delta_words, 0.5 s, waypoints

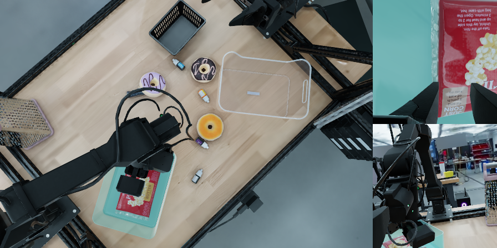R 74 451 287, -74 -18 -65, -68 16 72, 80. L -125 639 -64, -9 94 -32, -23 -33 -91, 19. Camera 699, 1 100 8, 100 -1 0

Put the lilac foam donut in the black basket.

L right 2 up 18 away 7 tipaway 0 open 23
